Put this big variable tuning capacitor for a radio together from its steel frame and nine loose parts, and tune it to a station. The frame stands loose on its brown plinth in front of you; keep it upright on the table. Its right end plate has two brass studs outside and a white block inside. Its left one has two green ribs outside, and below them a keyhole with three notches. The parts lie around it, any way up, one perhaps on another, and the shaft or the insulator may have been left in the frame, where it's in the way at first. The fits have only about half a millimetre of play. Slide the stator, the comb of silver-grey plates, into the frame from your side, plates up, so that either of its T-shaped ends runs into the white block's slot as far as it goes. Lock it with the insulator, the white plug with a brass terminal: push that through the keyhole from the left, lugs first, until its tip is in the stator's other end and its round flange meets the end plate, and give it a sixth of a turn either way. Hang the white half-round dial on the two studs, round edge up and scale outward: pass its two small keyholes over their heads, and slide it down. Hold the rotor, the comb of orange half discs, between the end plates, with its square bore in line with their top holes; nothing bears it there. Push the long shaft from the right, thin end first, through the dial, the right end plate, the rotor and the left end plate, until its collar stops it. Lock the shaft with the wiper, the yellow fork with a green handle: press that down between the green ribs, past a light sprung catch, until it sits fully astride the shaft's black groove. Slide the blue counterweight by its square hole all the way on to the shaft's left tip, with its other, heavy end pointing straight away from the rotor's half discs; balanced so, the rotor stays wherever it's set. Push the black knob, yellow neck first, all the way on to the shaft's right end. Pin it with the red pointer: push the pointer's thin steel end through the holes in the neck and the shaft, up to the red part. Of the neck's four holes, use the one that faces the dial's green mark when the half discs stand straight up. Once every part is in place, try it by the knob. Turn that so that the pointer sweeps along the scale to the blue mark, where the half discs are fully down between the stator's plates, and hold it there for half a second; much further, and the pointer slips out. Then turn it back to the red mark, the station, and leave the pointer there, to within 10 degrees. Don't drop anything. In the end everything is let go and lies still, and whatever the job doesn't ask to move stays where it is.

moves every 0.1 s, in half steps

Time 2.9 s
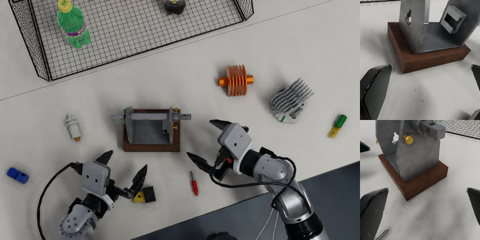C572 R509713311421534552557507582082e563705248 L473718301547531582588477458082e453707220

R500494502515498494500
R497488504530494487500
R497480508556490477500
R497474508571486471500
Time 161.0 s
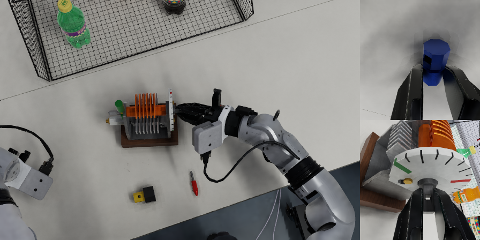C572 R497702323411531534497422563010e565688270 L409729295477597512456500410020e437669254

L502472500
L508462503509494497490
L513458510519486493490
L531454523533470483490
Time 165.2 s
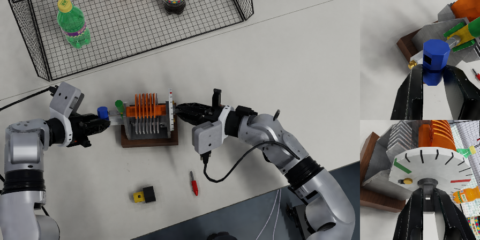C572 R497702323411531534497422563010e565688270 L462707318567564539573455449020e442670259

L508500499
L510502500
L512502498
L511500498
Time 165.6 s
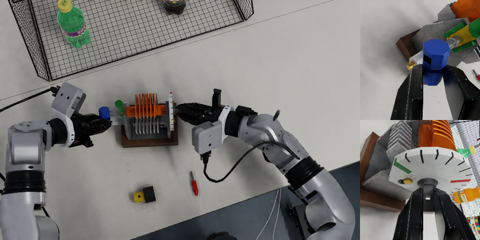C572 R497702323411531534497422563010e565688270 L463707318566564539574455450020e441670259

L508498499
L504498501
L504498501
hold
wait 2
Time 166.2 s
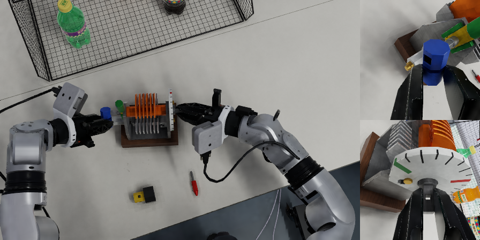C572 R497702323411531534497422563010e565688270 L464707318566564539574454450020e441670259

L508498501
L514498500
L516498501
L518498501
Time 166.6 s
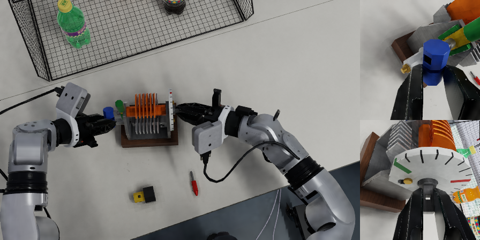C572 R497702323411531534497422563010e565688270 L465707318566564539574454450020e441671259

L518498501
L518498501
L512498500
L506498501
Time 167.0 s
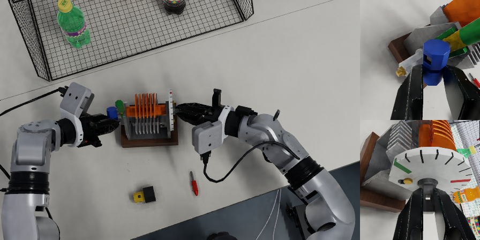C572 R497702323411531534497422563010e565688270 L467707318566564539574454451020e441671259

L506498501
L506498501
L506498501
L506498501
L506498501
L506498501
R498500498498498500514 L506500499500502500514
R498498498498498500514 L504500501500502500514
R500500500498500500511 L504498501500502500512
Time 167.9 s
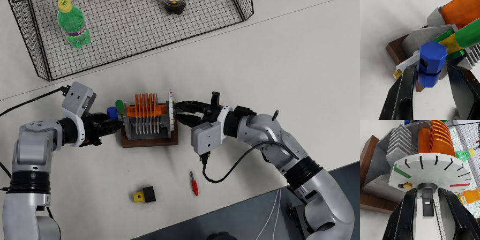C572 R496701322411530533497422563022e565688270 L468707319567563539573454450032e441671259

R504502503
R508506503
R508506503
R506504503
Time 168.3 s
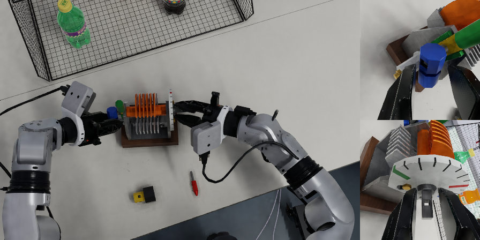C572 R496701322411530533497422563022e565688270 L468706319567563539573454450032e442671259

R519500497 L491496494
R532494491 L483488489
R546486481498500500500 L472480483
R550478476494500501500 L462476482502498500500
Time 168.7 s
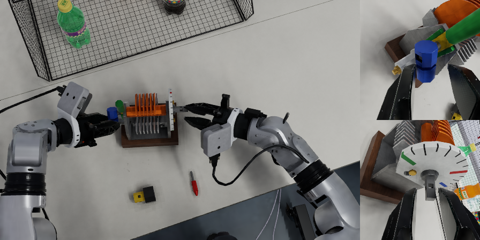C572 R503701320412533534496424565022e570687267 L466703317568562538572453448033e440670257

R539494445472498500514 L452476480517502495500
R523510421452498496514 L447478479532504487500
R492536397434494494518 L440480480551500484500
R471552390426492492512 L440478484563496484500
